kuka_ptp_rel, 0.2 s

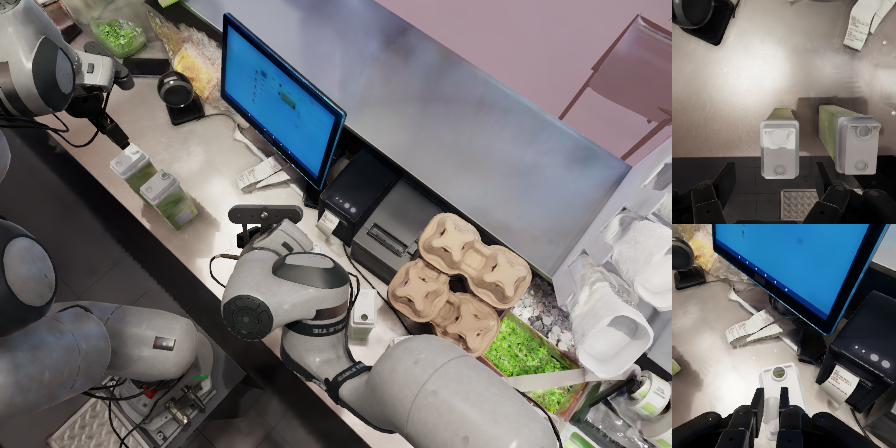R joints -6 28 71 -122 -90 147 87, 333 294 248, 49 46 -74, 66 -75 -2, 17. L joints 35 -16 23 -137 5 122 54, 245 693 276, 3 -1 -100, -1 -100 1, 71. Camera 155 -29 1106, 28 26 -92, 67 -74 0

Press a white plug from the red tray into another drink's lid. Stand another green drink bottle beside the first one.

R: PTP_REL {A1 -0.51, A2 0.74, A3 0.73, A4 -0.02, A5 -0.47, A6 -0.61, A7 0.01}
R: GRIP(0.1)
L: PTP_REL {A1 0.01, A2 -0.14, A3 -0.03, A4 -0.15, A5 0.11, A6 0.19, A7 -0.13}
L: GRIP(71.1)
